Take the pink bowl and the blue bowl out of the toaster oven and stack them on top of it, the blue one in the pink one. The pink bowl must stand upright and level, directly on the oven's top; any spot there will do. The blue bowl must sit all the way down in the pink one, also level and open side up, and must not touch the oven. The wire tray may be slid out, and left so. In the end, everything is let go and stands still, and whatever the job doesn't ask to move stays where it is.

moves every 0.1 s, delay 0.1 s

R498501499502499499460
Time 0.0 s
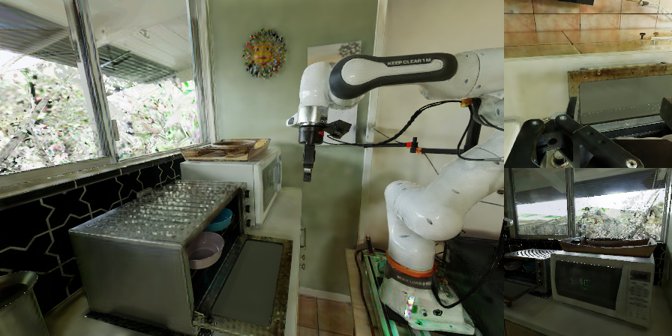C513 R540548394489597481475478406089e661496371

R496503498503498498460
R490506495507496495460
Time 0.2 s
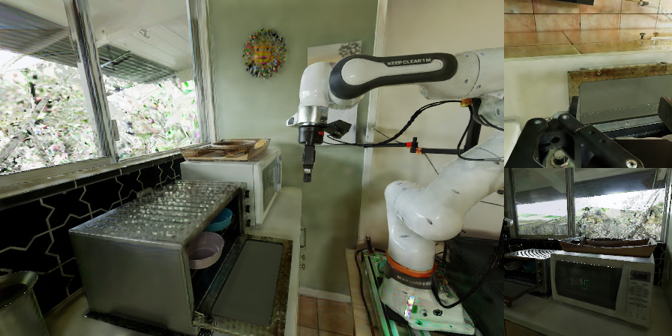C513 R539548394489598481475479406080e661496371

R485509494511495492460
R477512492517492489469
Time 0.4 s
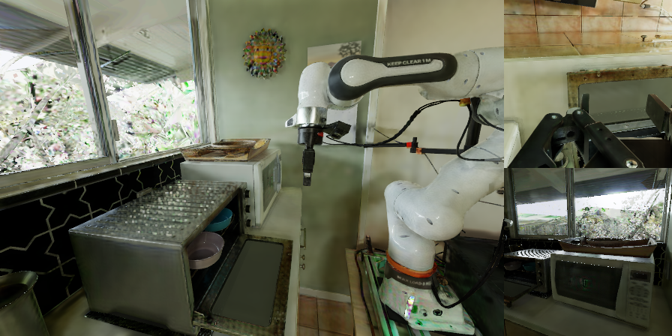C513 R539550393491598483476481405060e659496371

R470514491520491488479
R464515490523489487489
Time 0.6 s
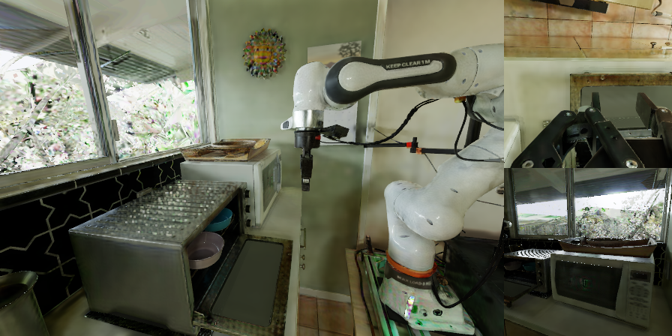C513 R537552391497599490480490403041e656493371

R460516489524488487500
R458516489525486489500
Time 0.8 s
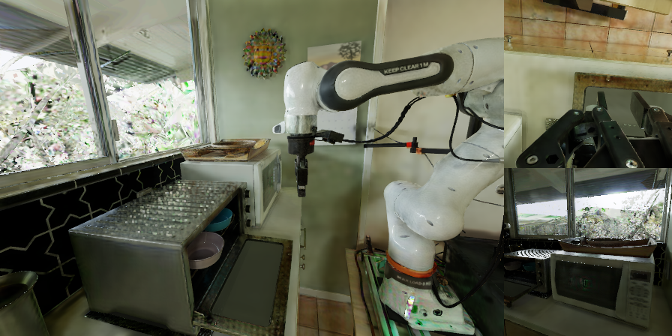C513 R533555389504600502485502401034e650490371

R456516488525485490500
R456516487525484493500
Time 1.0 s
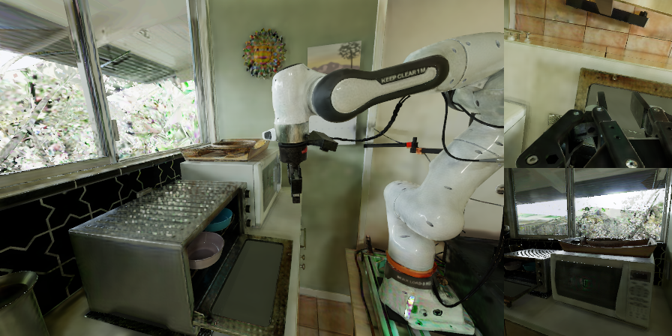C513 R529558387509598515493516401034e642487371

R456516487525484495500
R457515486524484498500
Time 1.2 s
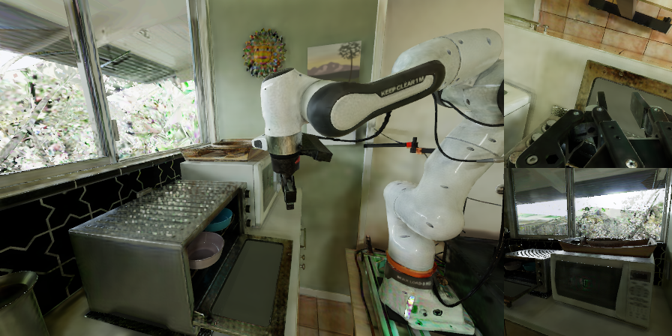C513 R523561385511595529503528404034e635485371

R458514486523483501500
R460513486522482505500
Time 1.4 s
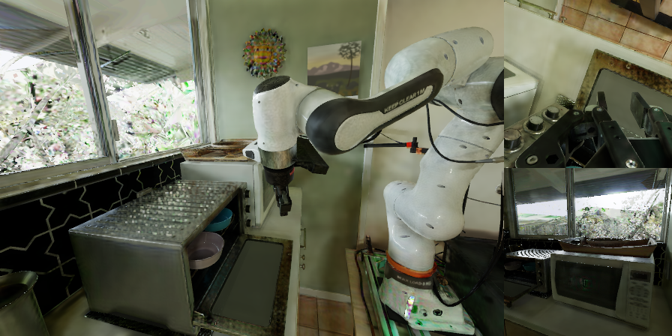C513 R517565382509589544514543411034e628484371

R462513487521481508500
R466512488519480511500
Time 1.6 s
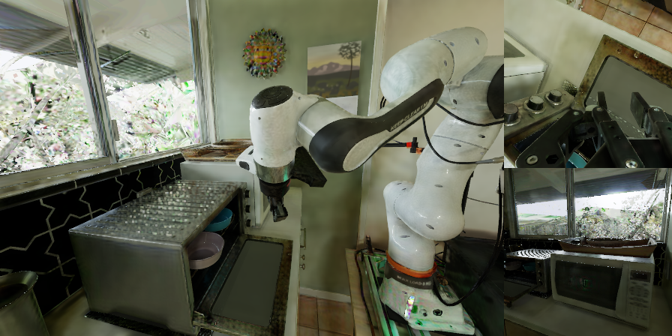C513 R511567380501584554521553418034e624483371

R470512489517480513500
R474511490516479515500
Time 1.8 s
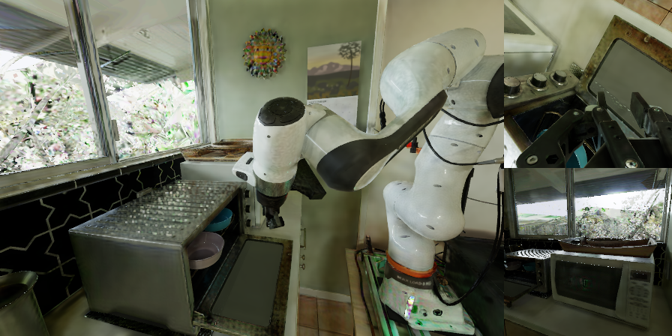C513 R507569378494580559525559423034e623483370

R476510491515478516500
R479509492514477517500
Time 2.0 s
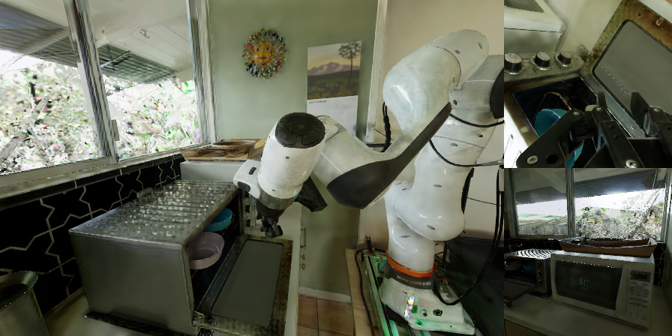C513 R501572376478573565530568433034e624484369

R482508493513477518500
R484506494513477519500
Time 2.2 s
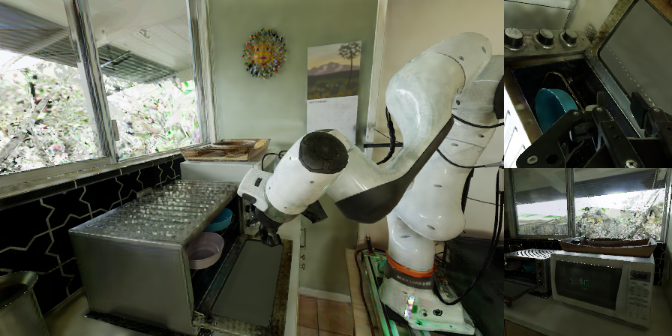C513 R497574374465567565532574441034e625484369

R486504495513478519500
R486504495514478519500
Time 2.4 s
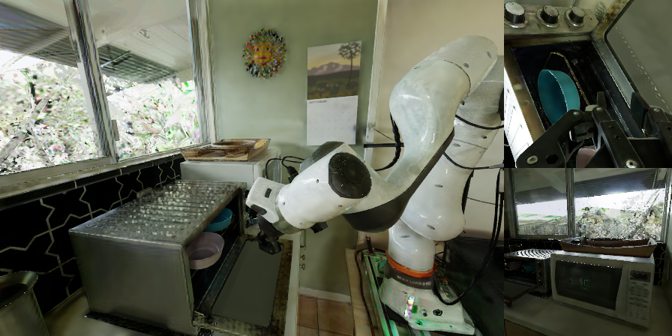C513 R494576372451559564531581450034e627484367

R486504495514478519500
R486504495513478518500
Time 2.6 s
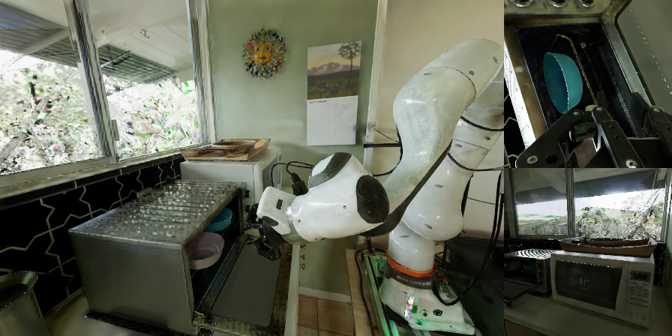C513 R492577371439549562528587459034e628485365

R486504495512479517500
R488503496510482515500
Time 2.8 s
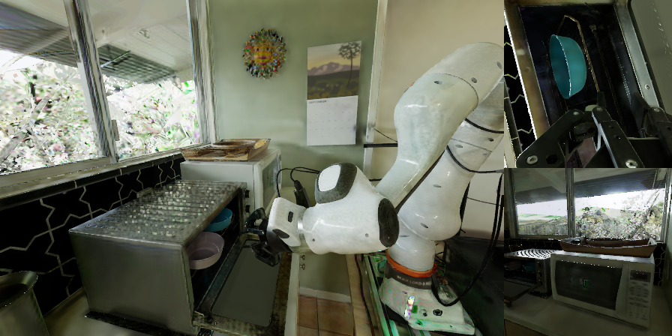C513 R489578370428539557525592468034e628485363

R490502495509484513500
R492501495506488509500
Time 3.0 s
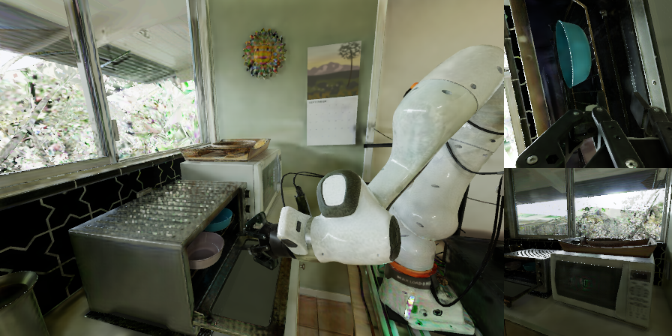C513 R487578369421531552521595475034e627486362

R494501496504491507500
R495499498503495505500
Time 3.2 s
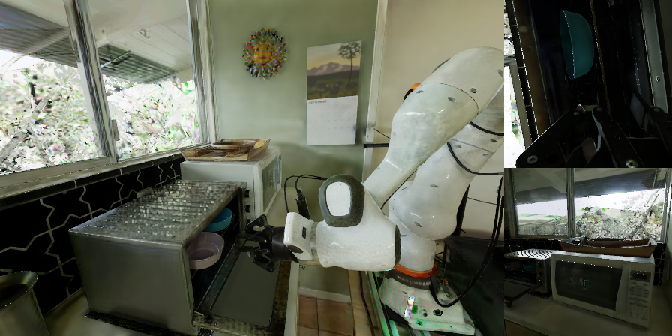C513 R487579368418528549519596478034e627486361

R497499499502497503500
R497498500501499502500
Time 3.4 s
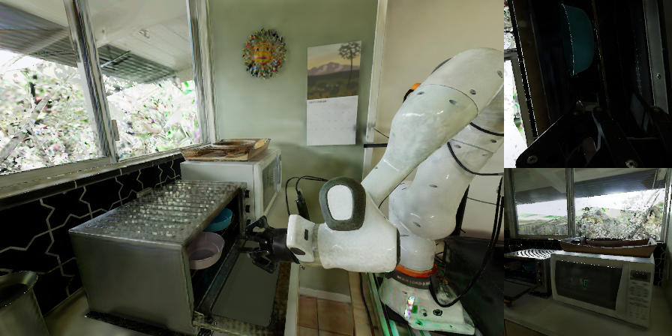C513 R487579368416526547518596479034e626486361

R498497501
R498497501
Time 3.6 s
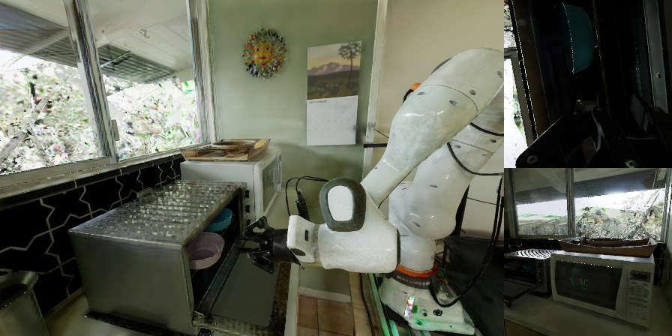C513 R486579368416526547518596479034e626486361

R498497501
R498497501
R498498501
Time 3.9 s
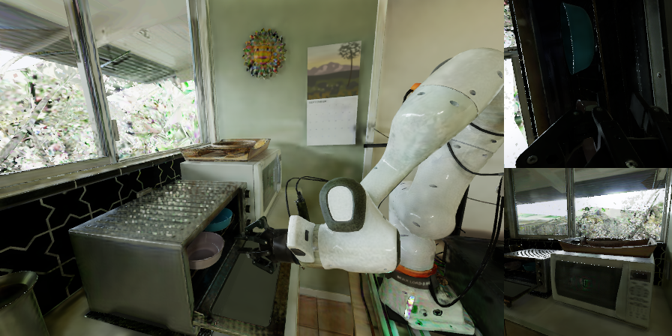C513 R486579368416525547518596480034e626486361

R499498501
R499498500
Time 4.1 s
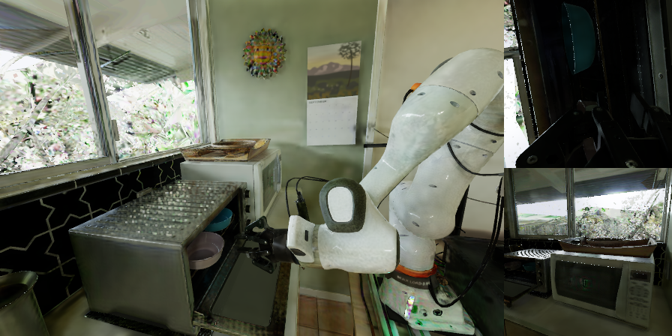C513 R486579368415525547517596480034e626486360

hold
hold
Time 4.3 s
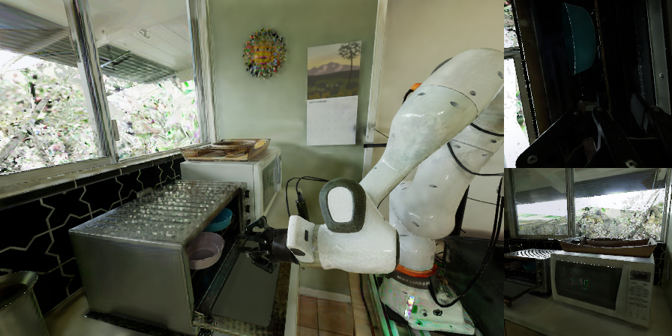C513 R486579368415525547517596480034e626486360

R496500502502498501500
R493500504503496502500
R485503509505493503500
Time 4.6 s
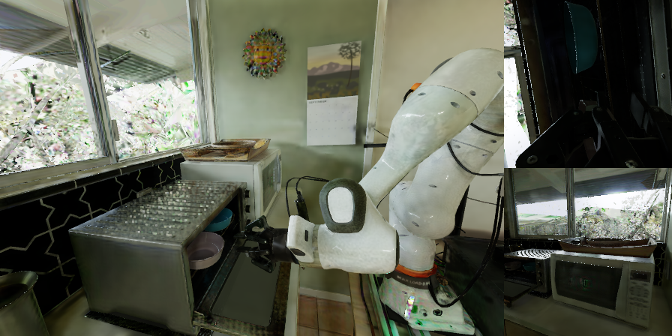C513 R485578368414523546516597481034e626486360

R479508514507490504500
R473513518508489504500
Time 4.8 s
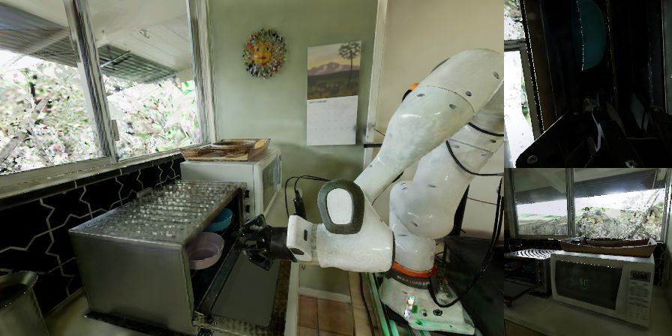C513 R482577370411518542513598487034e623485361

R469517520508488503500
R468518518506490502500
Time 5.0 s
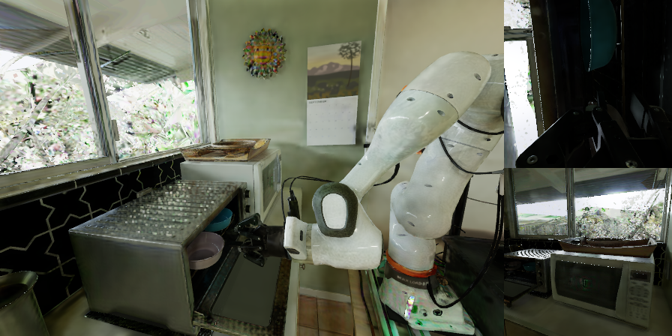C513 R479577372409513538511599492034e619485362

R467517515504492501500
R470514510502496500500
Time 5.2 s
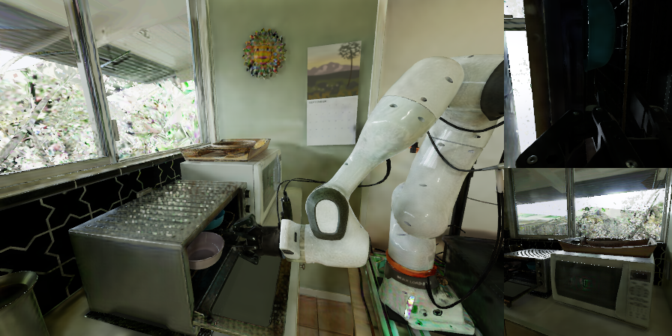C513 R475579375406510533509600497034e613484365

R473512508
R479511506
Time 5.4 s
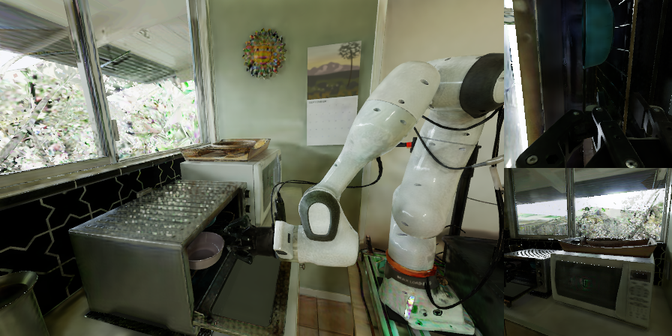C513 R470580376405508531508600498034e606484370

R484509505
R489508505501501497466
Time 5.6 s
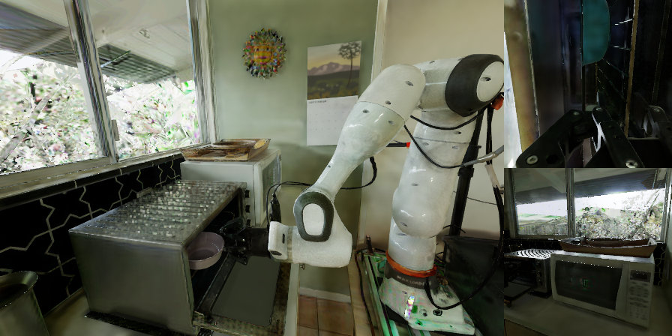C513 R468580376405508530508600497034e604484371

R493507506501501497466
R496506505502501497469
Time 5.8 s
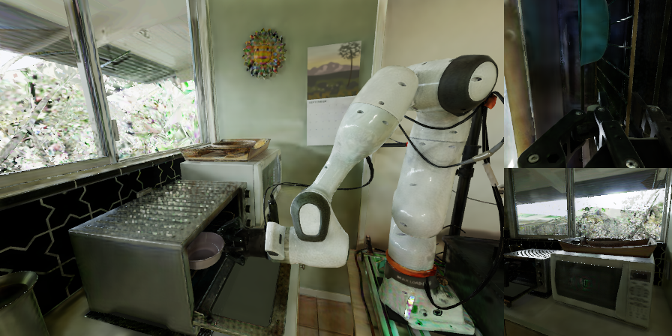C513 R466581376405509530508600497021e601484373

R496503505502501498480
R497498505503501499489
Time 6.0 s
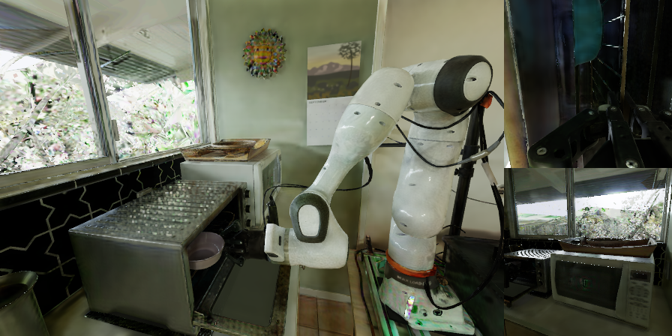C513 R467583376405510530509599496007e600484374

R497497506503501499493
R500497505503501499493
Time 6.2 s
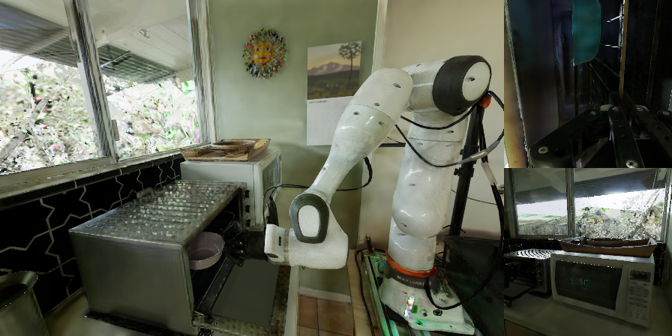C513 R467583376405510530509599496007e601484374

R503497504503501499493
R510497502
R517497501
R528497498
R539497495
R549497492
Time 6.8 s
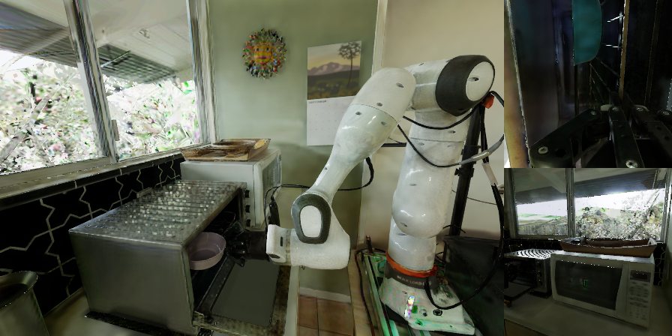C513 R469583376405510530509600498007e603484372

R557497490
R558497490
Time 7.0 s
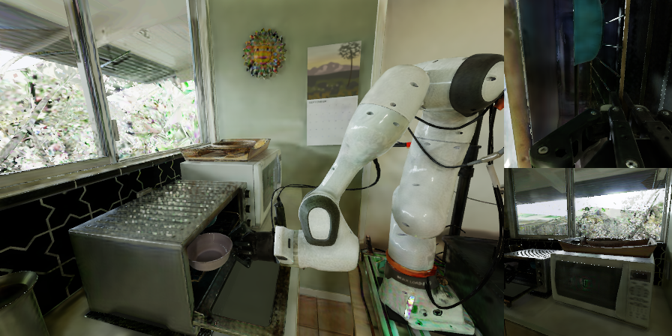C513 R475583374405509531509600498007e608484368

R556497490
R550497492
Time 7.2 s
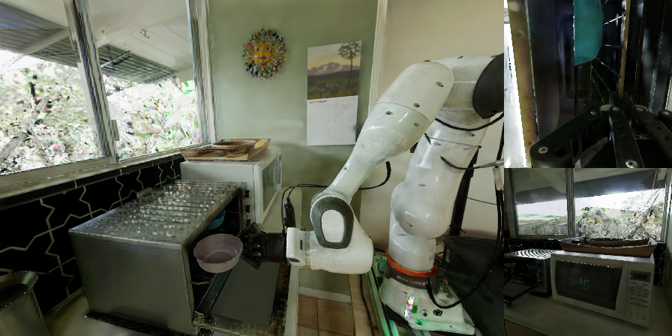C513 R482583373405509531509600498007e615484365

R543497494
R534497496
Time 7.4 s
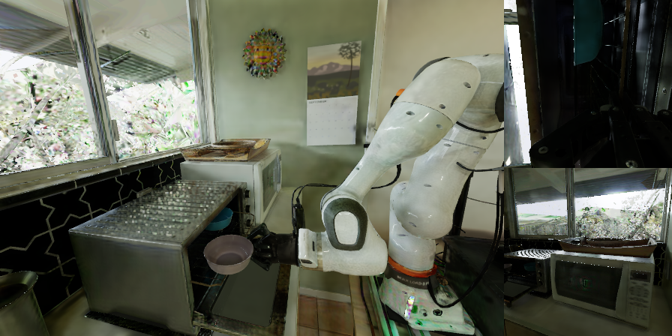C513 R487583371405509531509600498007e622485362

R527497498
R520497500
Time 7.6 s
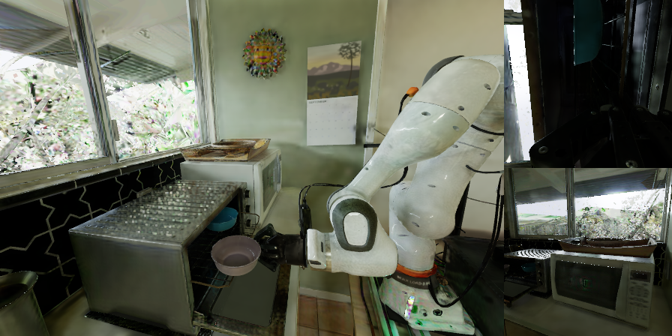C513 R490583371405509531509600498007e625486361

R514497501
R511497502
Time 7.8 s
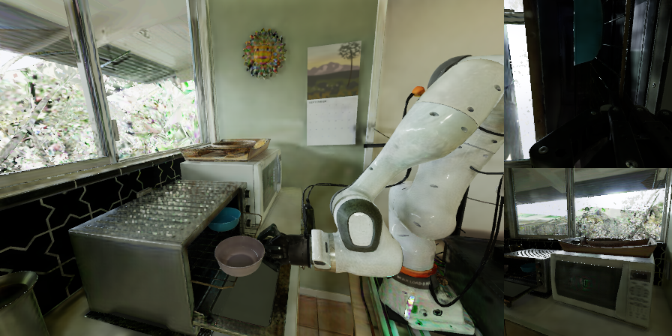C513 R491583370405509530509600498007e627486360

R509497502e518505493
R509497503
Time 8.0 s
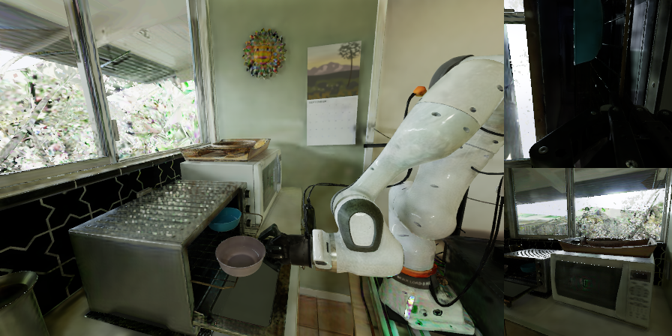C513 R492583370405509530509600498007e628486360

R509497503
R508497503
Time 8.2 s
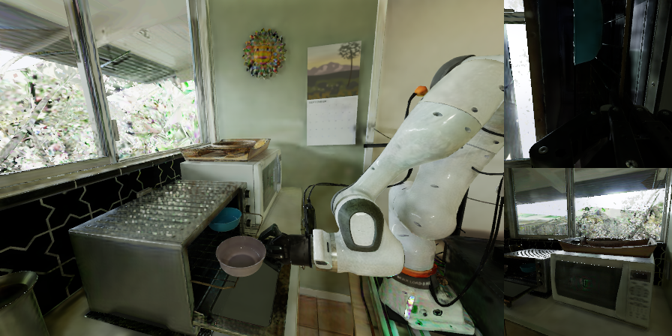C513 R492583370405510530510599498007e629487359

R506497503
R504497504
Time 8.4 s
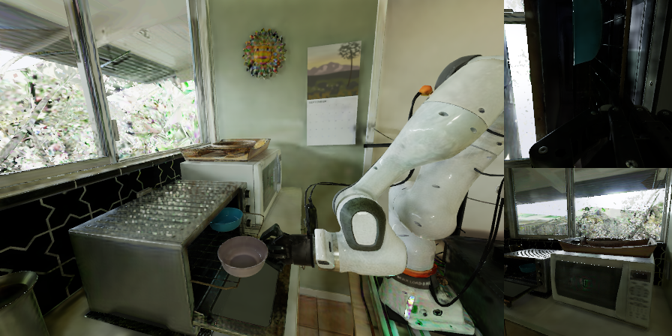C513 R494583370405511530511599498007e631487359

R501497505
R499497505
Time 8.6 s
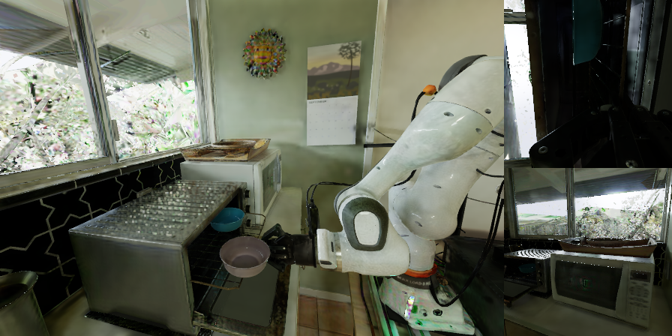C513 R494583369405511530511599498007e632488358

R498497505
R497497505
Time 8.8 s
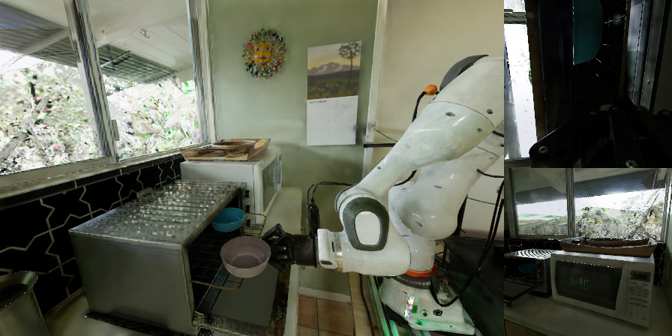C513 R495583369405511530511599498007e633488358

R497497505
R497497505500501501525
R497497504500501501525
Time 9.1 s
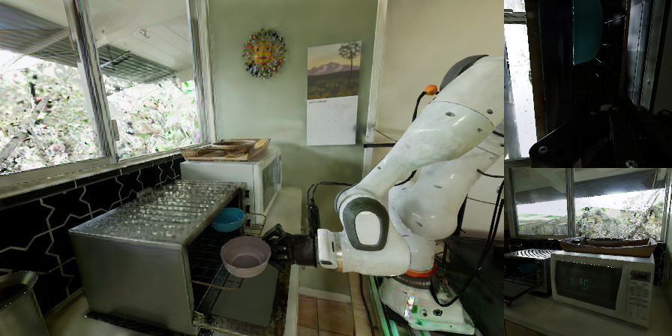C513 R494583369405511530511599498008e633488358

R500497503500502501523
R504502499500503500514
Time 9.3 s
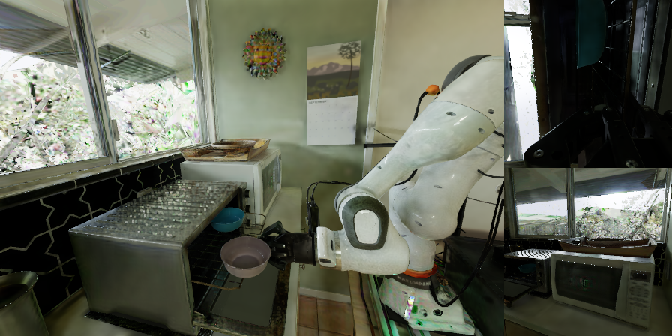C513 R494581371406509532509600498027e634488358

R511504494501505498505
R517504489501507497500
